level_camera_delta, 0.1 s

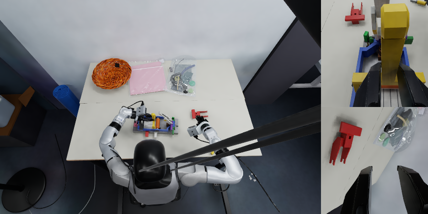R 203 878 416, -15 60 79, -47 -74 47, 25. L -62 907 432, 92 39 -3, -3 0 -100, 14. Camera 1046, -1 87 49, 100 2 0

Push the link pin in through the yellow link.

R528495508503507483501 L498509505500502501486
